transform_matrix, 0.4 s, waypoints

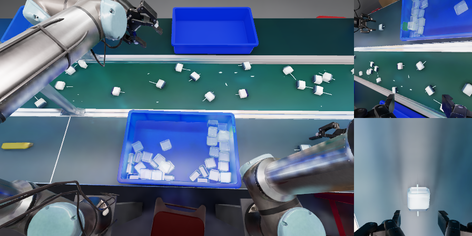R 275 -546 61, 0 42 -91, -100 0 0, 62. L 568 91 328, 1 -65 -76, -5 76 -65, 75. Camera 74 -7 765, 41 2 -91, 2 -100 -1
right matrix: 0.001 -1.000 -0.001 0.275 -0.906 -0.002 0.424 -0.546 -0.424 0.001 -0.906 0.061; gripper: 0.062
left matrix: -0.999 -0.045 0.009 0.568 -0.040 0.762 -0.646 0.091 0.022 -0.646 -0.763 0.328; gripper: 0.075

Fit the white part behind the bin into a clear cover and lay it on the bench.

right matrix: 0.001 -1.000 -0.001 0.275 -0.906 -0.002 0.423 -0.545 -0.423 0.001 -0.906 0.063
left matrix: -0.980 -0.186 -0.072 0.472 -0.143 0.908 -0.394 0.031 0.139 -0.375 -0.916 0.227; gripper: 0.076
